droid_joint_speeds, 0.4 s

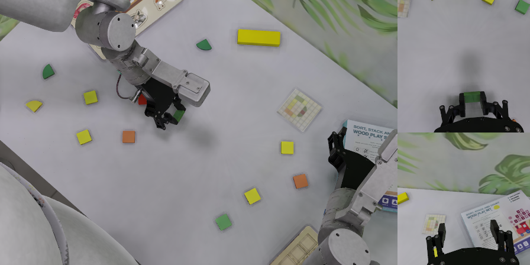R joints -7 19 -2 -126 30 61 -10, 462 -205 193, 80 16 -57, 17 -98 -3, 71. L joints -88 49 129 -103 -61 19 -20, 334 104 57, 2 -51 -86, -98 -18 8, 24. Camera 166 -95 1004, 17 14 -98, 63 -77 0

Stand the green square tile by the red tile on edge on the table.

[0.00, 0.00, 0.00, 0.00, 0.00, 0.00, 0.00, 0.00, 0.42, 0.18, -0.12, 0.09, 0.32, -0.72, -0.06, 0.77]
